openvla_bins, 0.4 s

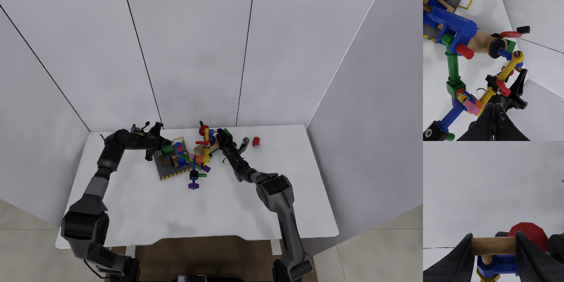R 39 -34 1108, -44 -78 44, -8 53 85, 34. L -167 4 926, 57 3 82, 33 -92 -20, 0. Camera 1071, -1 -56 -83

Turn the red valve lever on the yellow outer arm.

128 130 132 128 128 128 81 128 128 128 128 128 128 0
